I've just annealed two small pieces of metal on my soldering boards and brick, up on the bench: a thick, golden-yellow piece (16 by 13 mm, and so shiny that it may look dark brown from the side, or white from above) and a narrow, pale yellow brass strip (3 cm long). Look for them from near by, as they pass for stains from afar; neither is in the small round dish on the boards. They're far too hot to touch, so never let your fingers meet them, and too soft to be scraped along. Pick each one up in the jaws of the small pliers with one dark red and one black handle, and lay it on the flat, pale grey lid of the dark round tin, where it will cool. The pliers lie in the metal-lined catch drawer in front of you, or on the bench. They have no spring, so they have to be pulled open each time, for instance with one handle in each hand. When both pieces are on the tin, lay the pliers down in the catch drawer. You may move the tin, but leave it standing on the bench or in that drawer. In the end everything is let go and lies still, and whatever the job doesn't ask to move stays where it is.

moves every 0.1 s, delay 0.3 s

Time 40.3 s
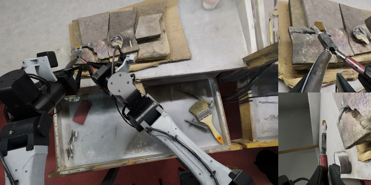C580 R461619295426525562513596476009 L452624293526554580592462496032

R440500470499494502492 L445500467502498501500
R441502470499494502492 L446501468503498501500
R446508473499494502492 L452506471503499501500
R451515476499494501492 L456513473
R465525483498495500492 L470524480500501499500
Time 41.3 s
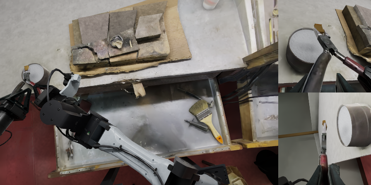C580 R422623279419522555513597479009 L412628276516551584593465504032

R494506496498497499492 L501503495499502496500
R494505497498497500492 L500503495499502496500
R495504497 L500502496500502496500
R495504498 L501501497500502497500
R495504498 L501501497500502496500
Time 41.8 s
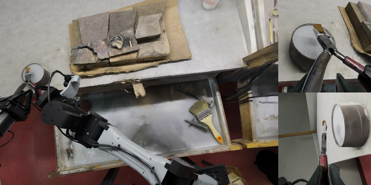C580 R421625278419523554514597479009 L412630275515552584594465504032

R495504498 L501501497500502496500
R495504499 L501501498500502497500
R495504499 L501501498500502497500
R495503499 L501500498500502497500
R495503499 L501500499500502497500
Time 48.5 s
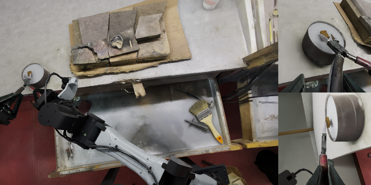C580 R419628276418526552516596477009 L402632273532549581591459489044

R499502499
R500502499
R500502500
R500500499 L499490498498501500500
R500497498 L498479496497502500500
R500494498 L491461498500502503500
R500495499 L484454500503502505500
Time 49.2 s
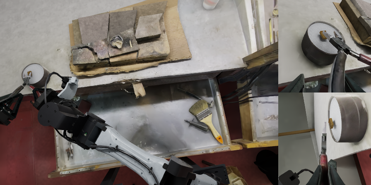C580 R419626277419525552515596477009 L403632272533549581590458489044

R500496498 L484459499503501504500
R499496498 L486463500503501503500
R503497500 L493472503503501502500
R507497502 L498479507503501502500
R525500509499501498492 L519487514
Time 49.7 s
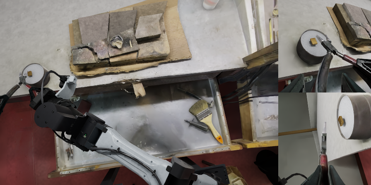C580 R420621276418524552514596478009 L402616269534552578590457489044

R541504514499501497492 L538491521501502499500
R557512523499503496492 L560493525500502497500
R565519529499503495492 L573487526500502498500
R566524528499502495492 L574488523499500497500
R564527524499501494492 L570494523498499496500
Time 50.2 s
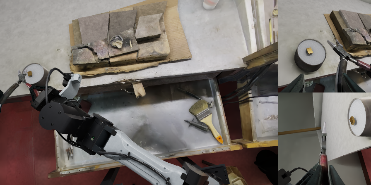C580 R429613277418521553511597479009 L406611273534550580591461486044

R562531521498500494492 L567500523496498495500
R561533521498499494492 L565503524496497495500
R562533521498499494492 L564503525496496496500
R562533521497499494492 L564502524497496497500
R561533520497498494492 L564501524497496497500
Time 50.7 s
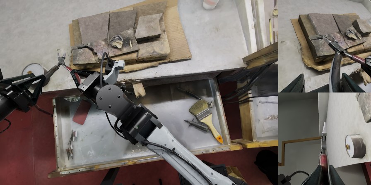C580 R459610288421518559508598480009 L438607283539548579590464478044

R560533519497498495492 L563502524497496498500
R557535518497498495492 L561508524498495498500
R553536516497497495492 L559517526498495498500
R542536513496497496492 L551528523496495498500
R534535509496496496492 L544534522496495499500
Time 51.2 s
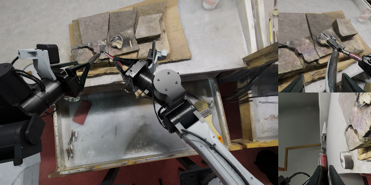C580 R489611298424518562508598482009 L468608292542548577589463474044

R521534504495496496492 L529535519495494499500
R513532502495496496492 L519532515494495499500
R504530500496497497492 L508521511496495499500
R501529499495498497492 L504514509497496499500
R500530499495498496492 L503511507497497499500
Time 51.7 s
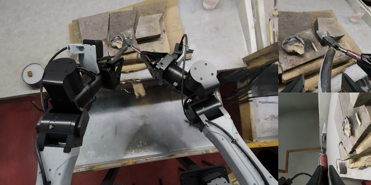C580 R507614303424518563508598482009 L489614298543547577589463473044

R501529500494499496492 L504511506497498499500
R501530501494499496492 L505511506497498499500
R501530501494500496492 L505511506
R501527502495500497492 L504509505
R500521502496500498492 L502503503
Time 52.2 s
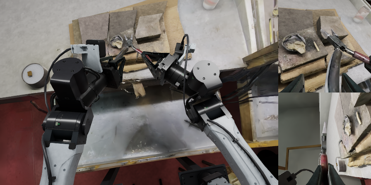C580 R507614302423517561508598484009 L489616299540548578590463476044

R500515503497500498492 L500498502
R499513503 L500497501
R499510503 L500497501
R499506502 L501497501
R500502501 L501497501
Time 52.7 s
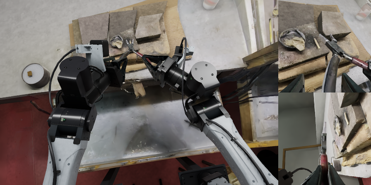C580 R508619302423520561511598481009 L491619300540550577590461479044

L501497501
L500497501
L500496500
L500496500
L500496500
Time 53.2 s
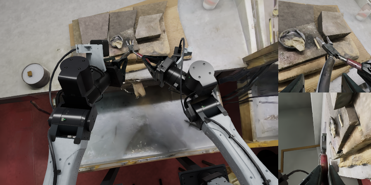C580 R507621303423522560511597479009 L491619300540550577590461479044

R500501500 L501499501502502500500
R501503500 L501502501502504500500
R502507500 L503510501501504500500
R503511501 L505520500499503500500
R502512501 L506528499498503500500
R502513501 L507538497495502501500
R500510501 L507537497495502501500
R500508502 L506534497495502501500
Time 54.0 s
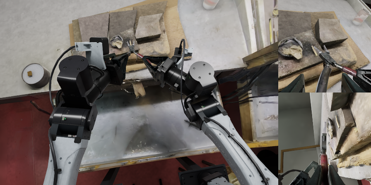C580 R508623303423522560511597479009 L491618302541545579589462476044

R500505501 L503528497495501501500
R500504501 L501524497496501501500
R500502500 L500521496496501501500
L500520496496501501500
L500519495496501501500
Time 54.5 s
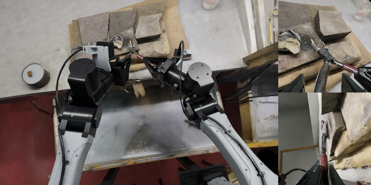C580 R509626303423523560512597478009 L494624303542546578589462475044

L500519495496501501500
L500519495496501501500
L500518495496501501500
L500514496497501500500
L500508498
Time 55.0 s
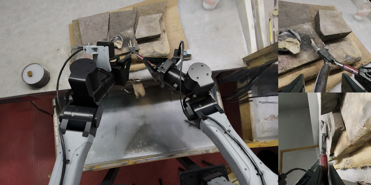C580 R509627303423522560511597479009 L494625303542546578589462475044

L500503499
hold
hold
hold
hold
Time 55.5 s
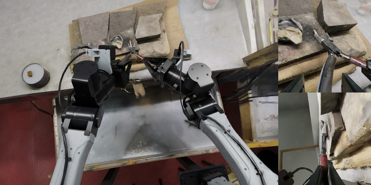C580 R509627303423522560511597479009 L494629301542549576589461476044

hold
hold
R500502502 L501501501
R501503503 L502502502500499500500
R502504502 L501504502
R501503501 L500506501
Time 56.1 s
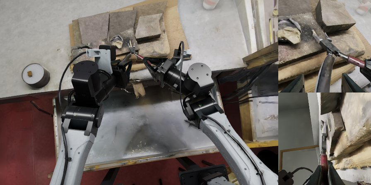C580 R509627303423522560511597479009 L494629301543549576589461475044

R501503500 L500507500
R500504500 L500507500
R500504500 L500505500
R500503500 L500504500
R500502500 L500503500
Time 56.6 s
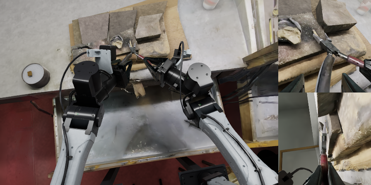C580 R509628304423522560511597479009 L494630302543548576589461474044

R500502500 L500503500
R500502500 L501502501
R500502500
R500502500
hold
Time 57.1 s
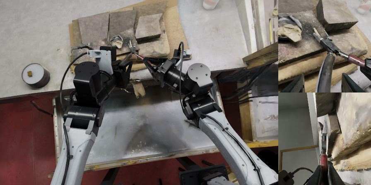C580 R509629304423522560511597480009 L494631302543548576589461475044

R500502500
hold
R500502500
hold
hold
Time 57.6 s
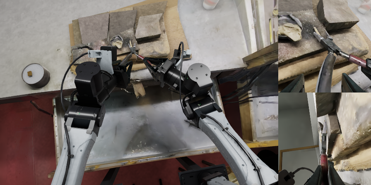C580 R509629304423522560511597480009 L494631302543549576589461475044

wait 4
R500502500 L500500500
R500503500 L500501500
R500503500 L504501499500501501492
R500503500 L508502498500501501492
R501503500 L511501498500495502490
R501503500 L511500498499489503494
R501503500 L508500497499483504500
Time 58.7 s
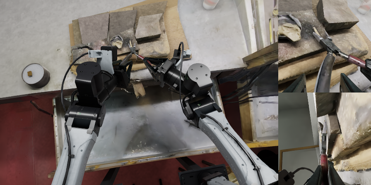C580 R509629304423521560511597480009 L495631302543549576589461475039

R501502500 L505498497499481504500
R501502500 L502497497500479504500
R501502500 L501495497500479503500
R501502500 L501494497500479503500
R501502500 L501492499500479504500
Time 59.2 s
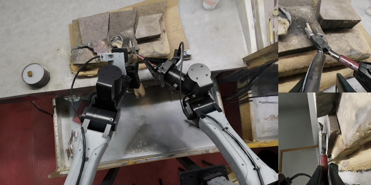C580 R509629304423521561512597481009 L501633302529551581593466488032

R501502499 L501489502502484502500
R501501499 L502486505503489501500
R500501498 L504486504503494500500
R500501498 L508486504503497499500
R500501498 L508486503503500499500
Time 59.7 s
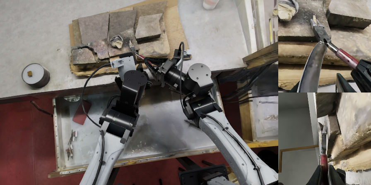C580 R509629304423521560512597481009 L504635300508554584595472510032

R500501498 L508486503503501498500
R500499498 L508483502503502498500
R499497498 L508481502502502498500
R499489498 L508473502502502498500
R500480498 L509465503503502498500
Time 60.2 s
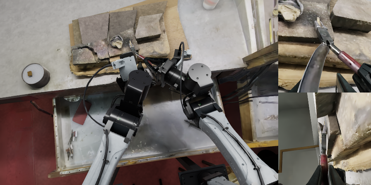C580 R509629304423521560511597480009 L503635301503554584595473514032

R500469499 L509455503505502498500
R499461500 L508449504506502497500
R499465501505500501492 L508458504506502497500
R498472501507500502492 L508468504507502497500
R496473500508499502492 L508475502506502497500
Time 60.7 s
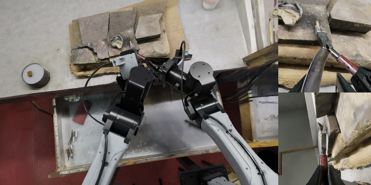C580 R510628304424525560512596475009 L504631301502557582596475516032

R496474500508499502492 L508477502506502497500
R496474500508499502492 L508477502506503497500
R496474500508499502492 L508477502506503497500
R496474500509499501492 L508478502505503497500
R496474500509499501492 L507478501505503497500
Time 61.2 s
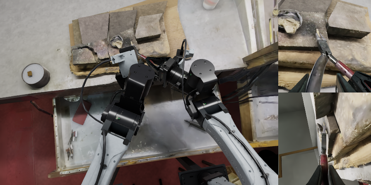C580 R511627304424527560512595472009 L504628301501557582595475516032

R496475500508499501492 L507479501505502498500
R496476499507499501492 L507481501504502498500
R496480498506499501492 L506485500503502498500
R496487497504498501492 L506491498502503499500
R495493496502497500492 L505497497
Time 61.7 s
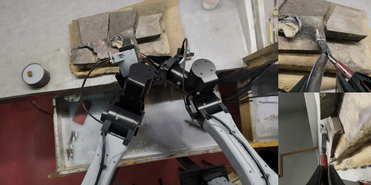C580 R511625305425525561511596474009 L504626302502554584595473515032

R495495496501497501492 L505498497
R495495496501497501492 L504499496
R495496496 L504500496
R496497496 L504500497
R496499496 L504502497
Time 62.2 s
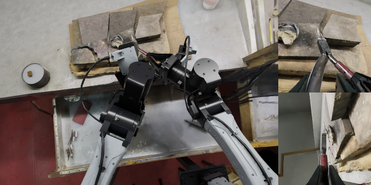C580 R511622305425523563511597478009 L504623303502552585595472514032

R496501497 L504504498
R497502497 L504505498
R497502497 L504505498
R497502497 L504505498
R497502498 L504505498
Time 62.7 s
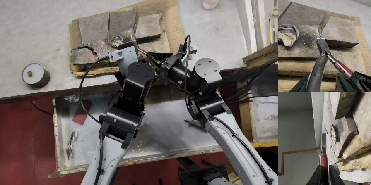C580 R511620305425522562511597479009 L504621302503551586595472514032

R497502497 L504505499
R497502498 L504505499
R498502498 L503505499
R498502498 L503505499
R498502498 L504505499
R498502499 L504505500
R498502499 L504505500
R498502499 L503505500
R498502499 L504505500
R498502499 L503505500
R498502499 L504505500
R492501497 L498504498
R487500495 L492503496
R471498489 L476502491499501499500
R458496485 L463500487
R447494482499501499492 L451499484499501498500
R442493482 L446498484
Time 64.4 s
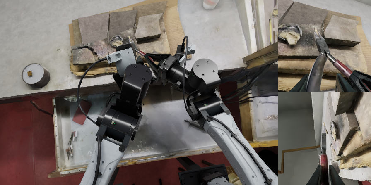C580 R509620304424522561511597479009 L502621301502552586595473514032

R439496482 L444501484500502498500
R438502482 L443507485499502498500
R438505482497502499492 L443511484498503498500
R438505482497502498492 L443511484498503499500
R438504482 L443510484498503499500
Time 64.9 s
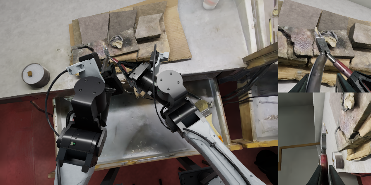C580 R486617295423522560513597481009 L479618292502551586594470515032

R438504482 L443509484498503499500
R438506481499501499492 L443511483498503499500
R437509479 L442514481497503498500
R437511479 L442517479497503498500
R437513479 L442517479498504498500
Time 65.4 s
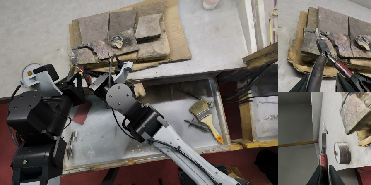C580 R460616288424524561515597480009 L453618285502551586593468516032

R442518481498501499492 L447521480498504498500
R447523483498501498492 L451525483497504498500
R462532490498502497492 L466535489496504497500
R473539494498502498492 L477541493496504497500
R485535498498502498492 L488537497496504497500
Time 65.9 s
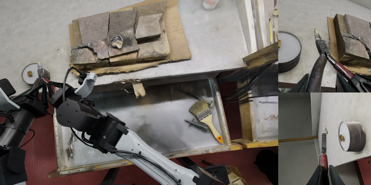C580 R434617279423524559515597481009 L428619277502549587593467517032

R490530500 L494531499496503497500
R494518501 L498519500497502497500
R495512501 L498512499496501496500
R495511501 L499512499496501495500
R495511501 L498511499496501496500
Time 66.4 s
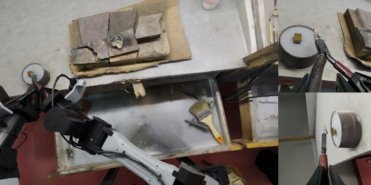C580 R427624277424525560516597480009 L420626275503550587594468515032

R495510501 L498510500497501496500
R495510501 L498510500497501496500
R495510502 L498510500497501496500
R495510502 L498510500497501496500
R495510502 L498510500497501496500
R495510501 L498510500497501496500
R495510502 L498510500497501496500
R495510502 L498510500497501496500
R495510501 L498510500497501496500
R495510502 L498510500497501495500
R495510502 L498510500497501495500
R494514500 L498515499497501495500
R493518499 L498521498497501496500
R493521499 L498523498497501495500
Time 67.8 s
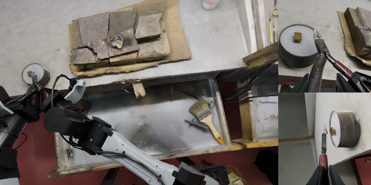C580 R427625277424526559517596480009 L420627275504550586594468514032

R494525499 L497526497496500495500
R494524499 L496525496495500495500
R495523500 L496525495495501494500
R496520501 L489523493495502494508
R497519503 L482523491495502494508
R499517503 L475524491495504494500
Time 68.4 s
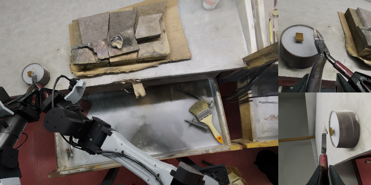C580 R426625277424525560516597481009 L419628275503549587594469514032

R502513506499502498491 L468520493496504496500
R504510508499503499492 L465513497498509497492
R505508509499504499492 L463509499499514498492
R505508509499504499491 L462509502500518499494
R505508509499504499491 L464509504503521501500
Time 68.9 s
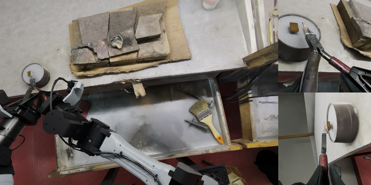C580 R424627275422525558517597481009 L420631273519549585592460502038

R505508509499503499491 L467509504504514505500
R504508508499503499491 L470509502505506509500
R503506506 L474509498501497509507
R503505505 L474509496498491507507
R503502504 L476508493496484507511
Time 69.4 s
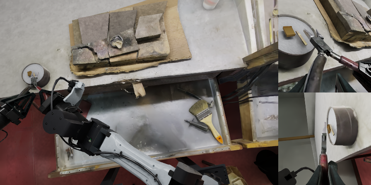C580 R425627276424525559517597481009 L415631274546544577584451478031

R503499503 L480509487492478505507
R503495503 L482507485489476503500
R505490505 L481506487488477502500
R506488509501504500491 L477512490488480501500
R508490512501505500491 L475516492490484500500
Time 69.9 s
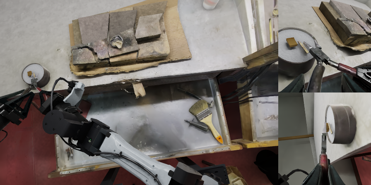C580 R424628274423527558518596479009 L414628274540540582589460477044

R509490514501505501491 L474516492491486501500
R510489516501506501491 L474516492492487501500
R512490521502508501491 L474516492492488502500
R513489524502509501491 L475515491492488502500
R513489523502509501491 L475514492493489503500
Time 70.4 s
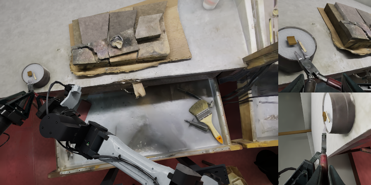C580 R422628270420528553520596479009 L416626273533543584590459486044

R512489521502508501491 L479513493493491503500
R510489518502507502491 L482512494494492503500
R509490515501506502491 L487509495496494502500
R506491511501505502491 L492507497497496501500
R504491507501503502491 L495505498
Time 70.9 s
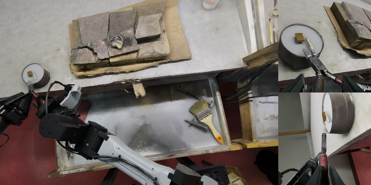C580 R423628271421529554520596479009 L413628273528547584591459492044

R504491506501503502491 L496505498
R503491505501503502491 L497504498
R503491505500503502491 L498504499
R503491505500503502491 L499503499
R503491505500502503491 L499503499
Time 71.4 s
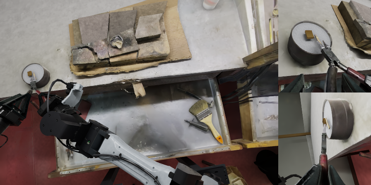C580 R424628273423529556521596479009 L411629272524549584592460497044

R503491505500502503491 L500503499
R503492504500502502491 L500503499
R503492504500502502491 L500503499
R502492504500502502491 L500502500
R502492504500502502491
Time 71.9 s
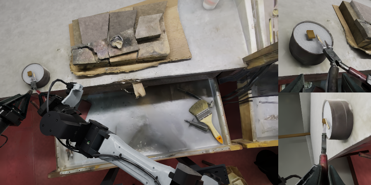C580 R424628273423529556521595479009 L410629272524549584592460497044

R502493504
R502494503
R502495503
R502495503
R502496502
